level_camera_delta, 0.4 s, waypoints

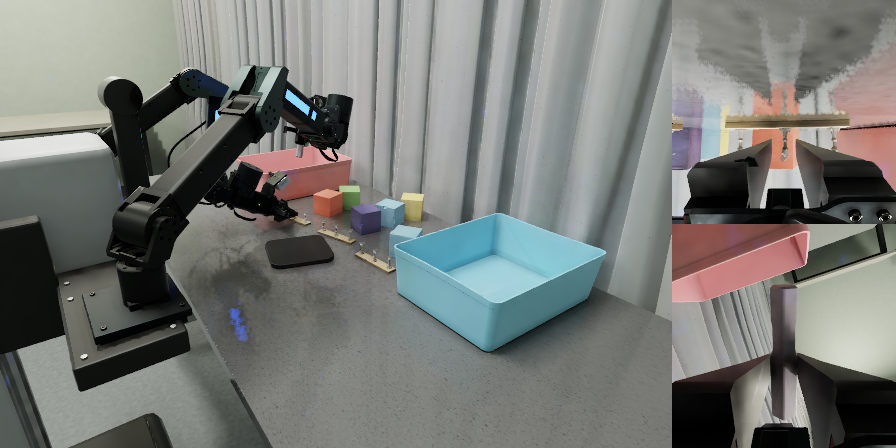R -92 237 1176, -49 19 85, -85 -30 -42, 20. L -127 446 1143, 71 45 54, -60 -1 80, 22. Camera 470, 0 39 92, 100 1 0

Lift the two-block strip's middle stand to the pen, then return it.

R500500500500500500480 L501502500499501500501
